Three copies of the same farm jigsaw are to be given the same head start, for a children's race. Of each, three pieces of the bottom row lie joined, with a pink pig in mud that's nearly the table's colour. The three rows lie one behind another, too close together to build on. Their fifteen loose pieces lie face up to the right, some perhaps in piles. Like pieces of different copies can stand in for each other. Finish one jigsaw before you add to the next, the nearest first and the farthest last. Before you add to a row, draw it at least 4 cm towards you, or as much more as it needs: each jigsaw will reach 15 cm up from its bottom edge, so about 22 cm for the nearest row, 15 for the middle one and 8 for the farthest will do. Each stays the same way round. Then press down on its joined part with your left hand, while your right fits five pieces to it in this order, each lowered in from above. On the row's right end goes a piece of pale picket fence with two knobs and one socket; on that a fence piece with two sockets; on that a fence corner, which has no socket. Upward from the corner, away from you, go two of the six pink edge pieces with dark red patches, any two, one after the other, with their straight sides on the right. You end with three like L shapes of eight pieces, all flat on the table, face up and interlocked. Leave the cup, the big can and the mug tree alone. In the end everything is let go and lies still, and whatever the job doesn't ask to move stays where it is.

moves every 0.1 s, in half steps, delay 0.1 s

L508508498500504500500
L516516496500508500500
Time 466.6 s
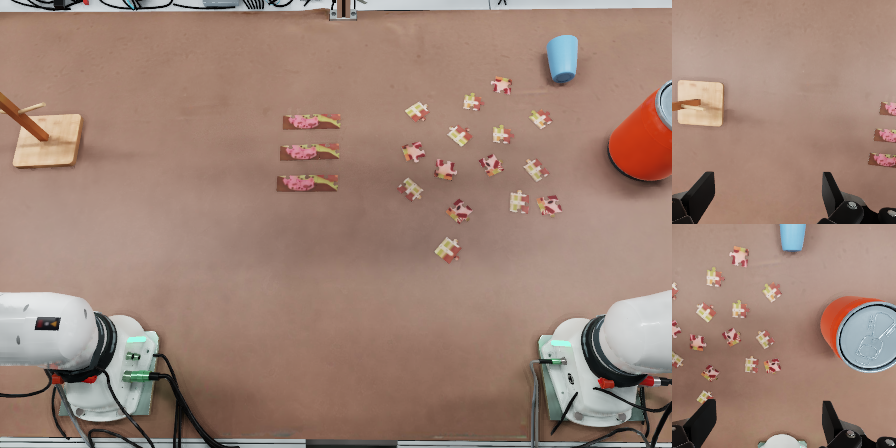C569 R646643406501599488600498493089e638595299 L379635413498600505599502511089e374594295

R500512502500498500500 L538542490500518500500
R498522504500496500500 L558564484500528498500
R496556512502490500477 L582594474500540498460
R496586518504484500477 L600612462498548498460
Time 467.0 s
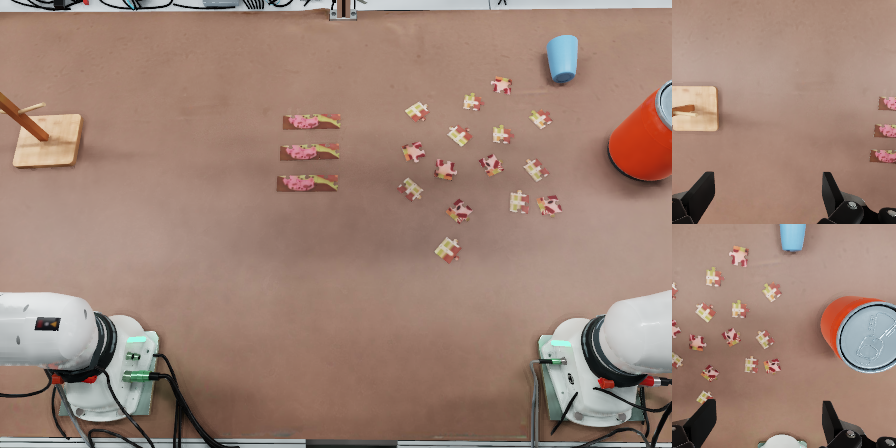C569 R646644407501599488600498494088e638595299 L384641413498600504600502503089e375594294

R492624524504478500478 L610620450498554496460
R490650524504472500494 L614622444500556496460
R488664524504470500500 L610622444500556496472
R488668522504468500500 L608620444500556496482
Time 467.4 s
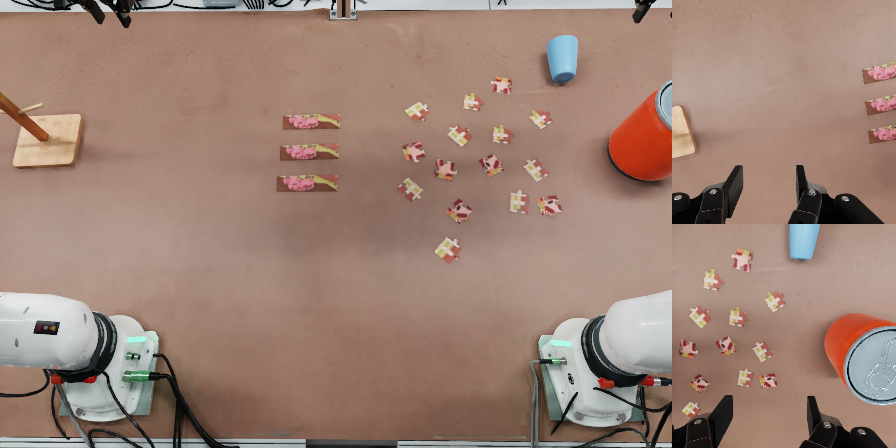C569 R645662412501600491600499503066e638595299 L401659410499600503597501477043e377593292

R490668522504468500500 L606618446500556496493
R490666524506466500500 L606618448500556496500
R490664526506466500500 L608618450500556496500
R490662526506466500500 L610620456498556496500
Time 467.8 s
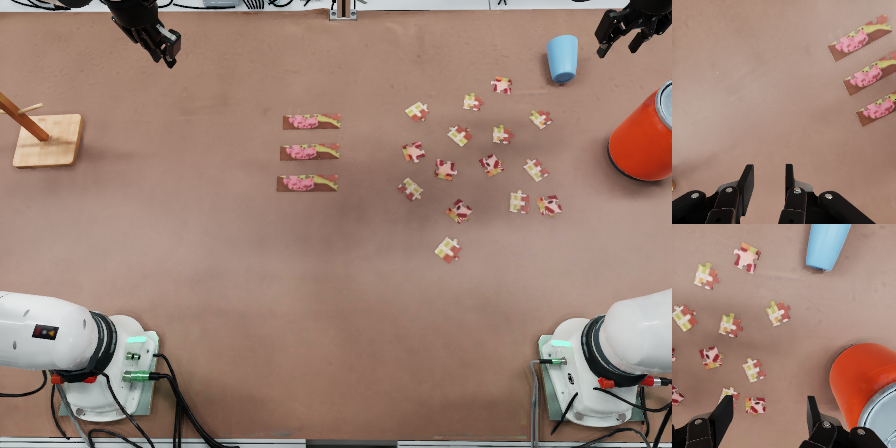C569 R644688417501600493598500519065e638597304 L418678404501600502587501451030e379593291

R488662528506468500500 L612622460498556496500
R488662530506468500500 L612624466496556496500
R488662532504468502500 L612626468496556498500
R488662534504468502500 L612626470496556498500
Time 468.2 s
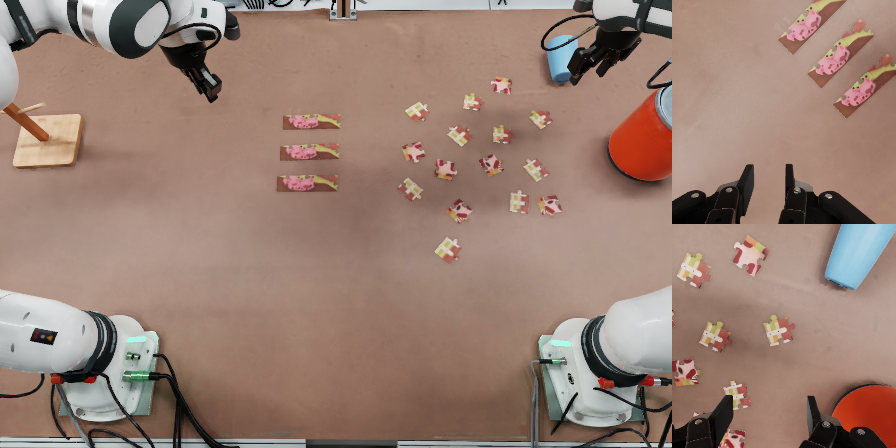C569 R643713421502600496594500534065e638601313 L435697398502600501570499428030e382594295

R490660534504468502500 L610626474498556500500
R490658536504468504500 L608626476498556502500
R490638532504472504500 L606626478500558502500
R492616530504476504500 L608626478500558502500
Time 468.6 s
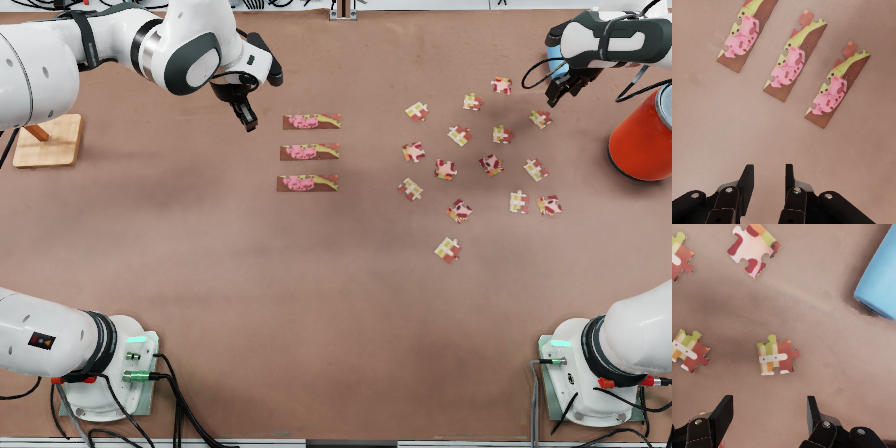C569 R641739425502600498588500548065e637609325 L452716393503600498548497412030e388599305

R494578528504484504500 L610624482500558502500
R496548526504488504500 L614622486498558502500
R498526522502492502500 L608610492498554502500
R500516518502494502500 L602600496500548502500
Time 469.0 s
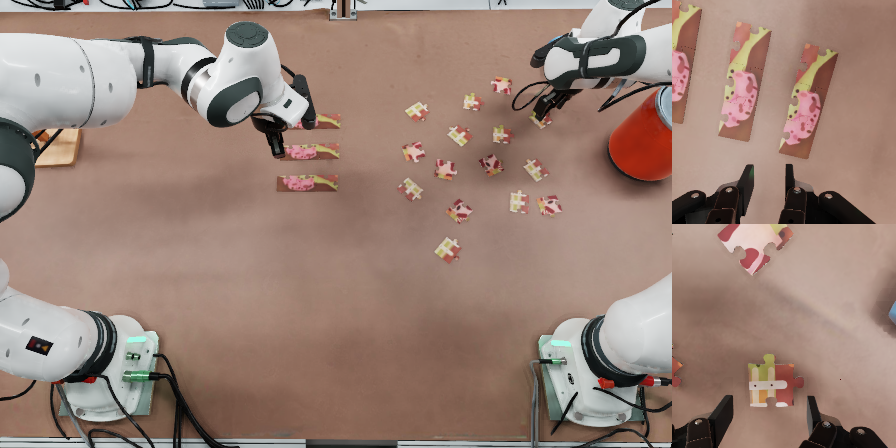C569 R640753427501600499584500555065e638616332 L467736387502600496521496402030e395606316

R500514514 L578580504500538502500
R500518512 L560560506502528502500
R500516512 L536544512502518500500
R500514512 L518532516504512500500
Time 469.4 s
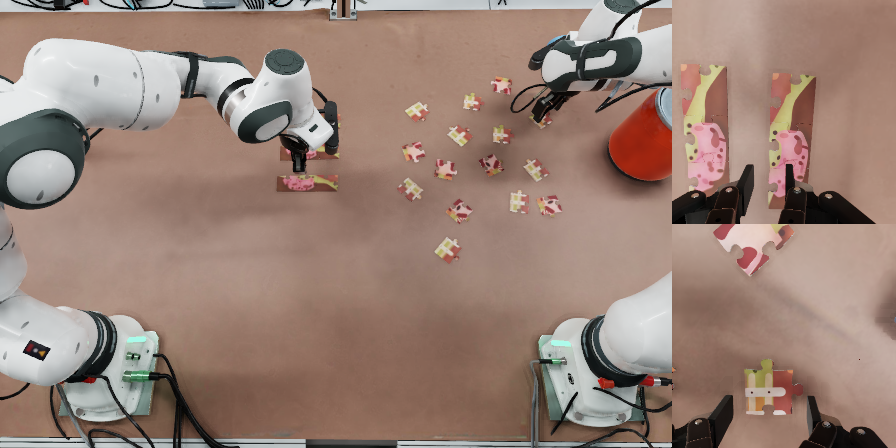C569 R640756428501600499583500555065e638617334 L478749384500600495504495400030e402615325

R500508512 L508528516504508502500
R500504512 L504528516504506502500
R500500512 L504524514504506502500
R500498512 L504520514504506502500
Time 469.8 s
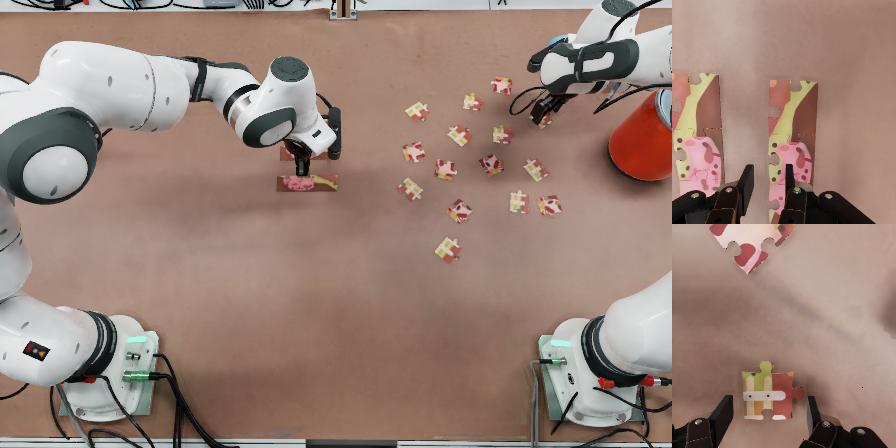C569 R640757428501600499583500556065e638618335 L479754385501600494502494400030e403618327

R500498510 L504512514504506502500
R500500506 L506506514504504502500
L506500514504504502500
L504498514504504502500
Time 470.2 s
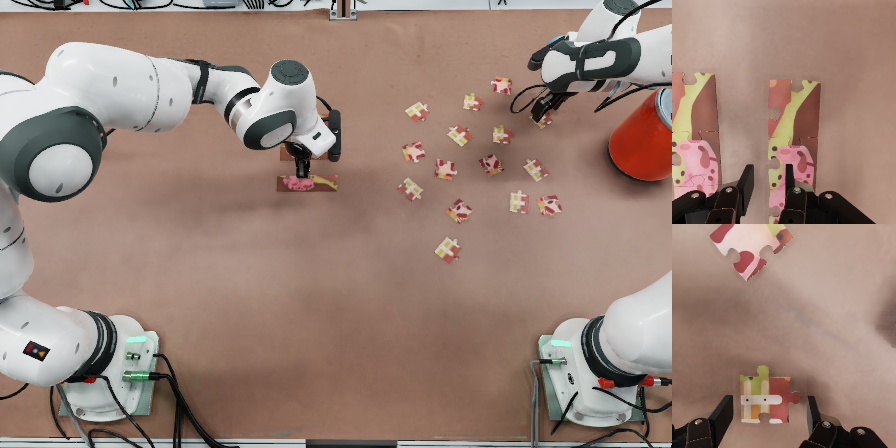C569 R640757429500600500583500556065e639619335 L479756385501600494502494400030e404619328

L504500512504504502500
L504500512504504502500
L504500510
L504500506
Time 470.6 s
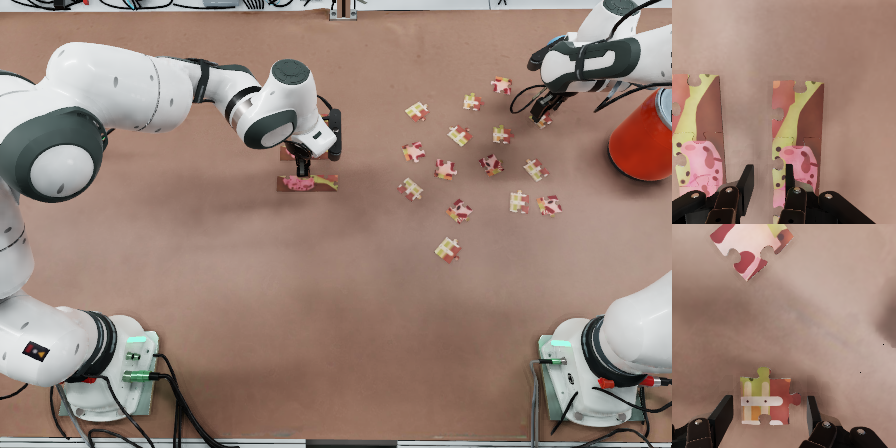C569 R640757429500600500583500556065e639619335 L480755386501600495501495400030e404619328

hold
hold
hold
hold
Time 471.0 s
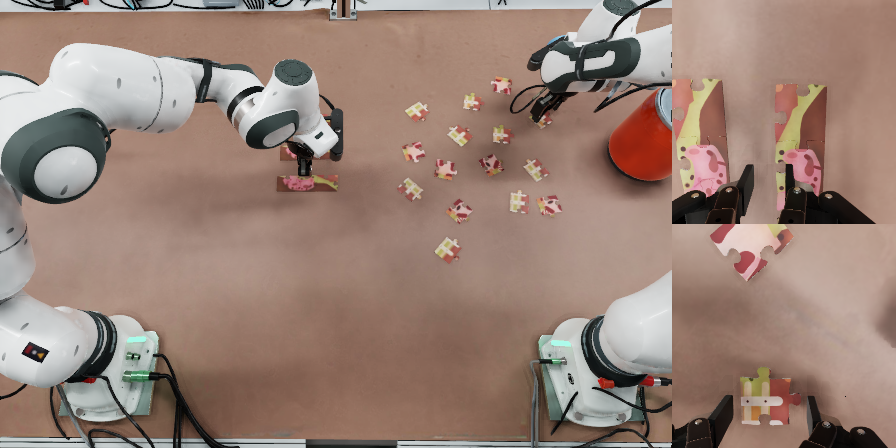C569 R640757429500600500583500556065e639619335 L480756386500600496500496400030e405620328

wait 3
R500504500 L498508494
R500508500 L498514488
R500510500 L498518486
R500514500 L500518482
R498516500 L500516480
R498514500 L500512482
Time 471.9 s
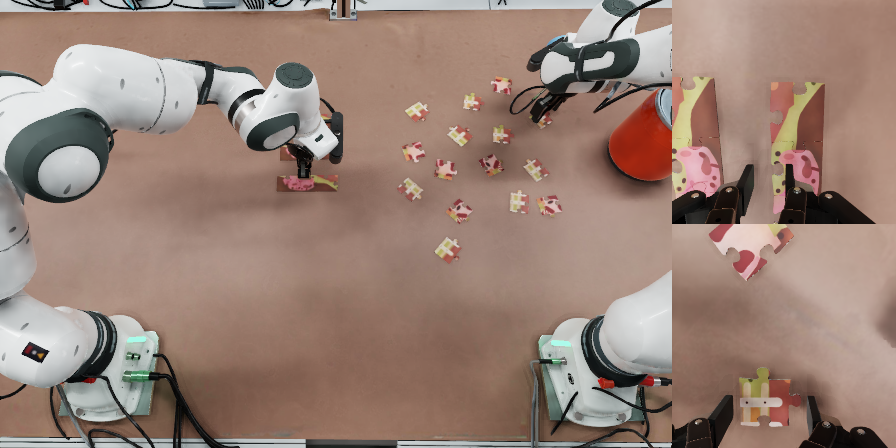C569 R640758429500600500582500557065e639619335 L480758385499600495499495400030e405620329

R498512502 L500510482
R498510502 L498508480
R498508502 L496508482
R498508502 L494508484
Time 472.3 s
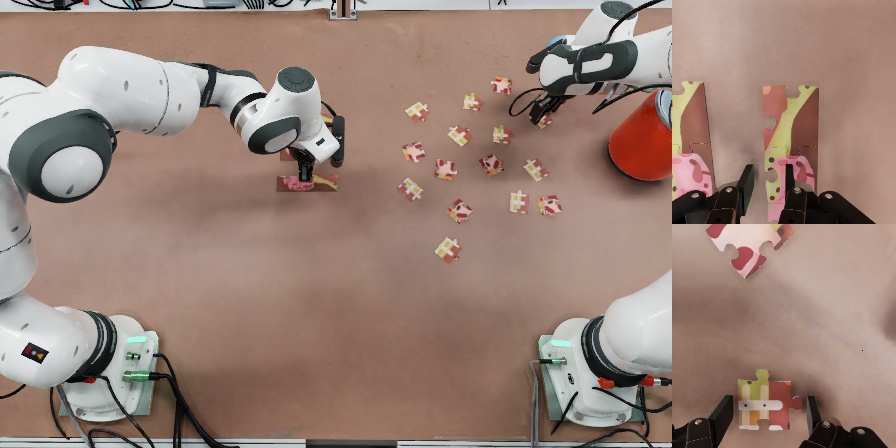C569 R640759429500600500582500557065e639620336 L481759384500600495499495400030e406621329

R498506502 L494506488
R498506502 L494506490
R498504502 L494504490
R498504502 L496504490
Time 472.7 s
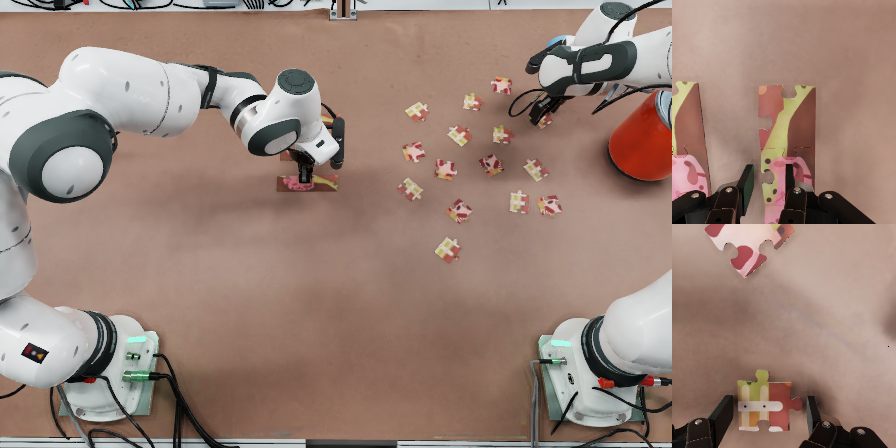C569 R640760429500600500582500557065e639620336 L481760383500600495498495400030e406621329

R498504502 L496502490
R498504502 L496502490
L494502490
L494500492
L494498492
